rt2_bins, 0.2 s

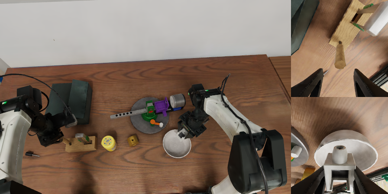R 264 -178 93, -20 28 -94, -83 -56 1, 36. L 264 330 170, -1 1 -100, -85 -53 0, 45. Camera 55 -3 819, 48 -3 -88, -6 -100 -1

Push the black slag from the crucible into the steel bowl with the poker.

0 128 128 128 128 128 128 188 127 128 117 127 128 128 134
